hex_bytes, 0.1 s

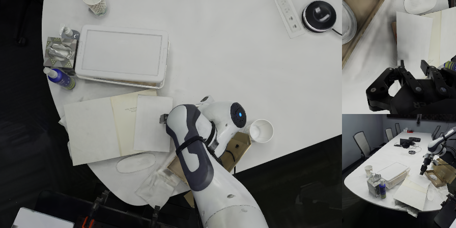R -16 925 81, -56 83 2, -83 -56 6, 45. Camera 1011, 0 99 12, 100 0 0

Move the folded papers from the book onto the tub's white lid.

7FD7BA8267F27FC80C7C4
